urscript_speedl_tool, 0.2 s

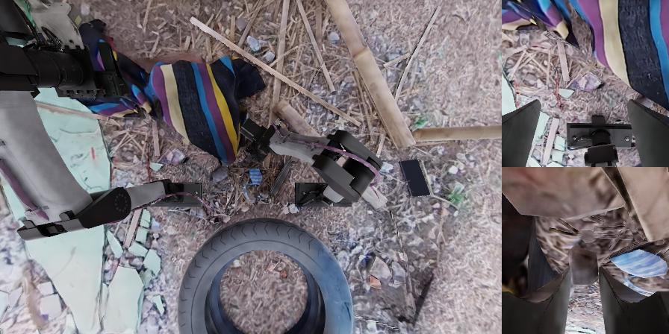R 13 791 103, -14 99 2, 74 12 -66, 28. L -347 446 224, -1 87 49, 100 1 1, 87. Camera 854, 1 100 7, 100 -1 0

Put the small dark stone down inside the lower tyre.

speedl(in_tool([-0.001, 0.003, 0.005, -0.01, -0.02, 0.00]), a=5) # right
rq_move(225) # right
speedl(in_tool([0.000, 0.000, 0.000, 0.00, 0.00, 0.00]), a=5) # left
rq_move(0) # left
